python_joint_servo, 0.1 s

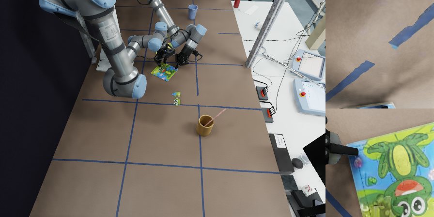R joints 20 -51 91 -87 102 120, 340 -47 20, 0 0 -100, -71 -70 0, 50. L joints -36 -162 -18 -152 -152 239, 450 -76 19, -49 -43 -76, 66 -75 0, 0. Camera 408 -1134 1004, -3 57 -82, 100 5 0
right.servo_j([0.348, -0.890, 1.584, -1.518, 1.779, 2.101])
right.gripper.move(0.050)
left.servo_j([-0.622, -2.834, -0.313, -2.660, -2.650, 4.164])
left.gripper.move(0.000)

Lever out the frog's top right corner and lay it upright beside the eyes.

right.servo_j([0.350, -0.890, 1.580, -1.514, 1.780, 2.099])
left.servo_j([-0.620, -2.831, -0.311, -2.657, -2.648, 4.165])
